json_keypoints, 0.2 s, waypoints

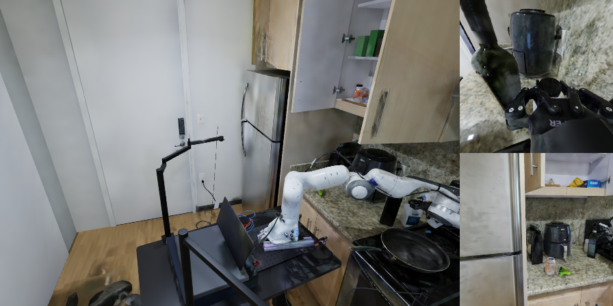R 685 -302 165, 40 86 -32, 91 -41 2, 55. Camera -820 -911 1013, 38 83 -41, 91 -41 0
{"arm": {"points": [637.1, -405.9, 202.7, 650.4, -286.9, 163.9, 719.1, -317.9, 165.7]}}

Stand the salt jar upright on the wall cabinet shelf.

{"arm": {"points": [633.1, -407.1, 203.8, 659.5, -295.9, 163.1, 692.1, -309.2, 163.1]}}
